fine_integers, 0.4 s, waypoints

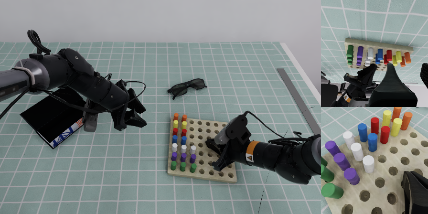R 316 -126 27, 56 55 -62, 70 -72 -1, 0. L 351 73 110, 3 -62 -79, 100 9 -3, 39. Camera 25 32 554, 63 -2 -78, -2 -100 2
31588,-12586,2654,-23736,-9600,-11438,0,35149,7251,10953,17451,19244,-6366,3901

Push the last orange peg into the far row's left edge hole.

30574,-15272,7697,-23423,-8796,-13372,4000,34955,7306,11287,17347,19320,-6440,3968
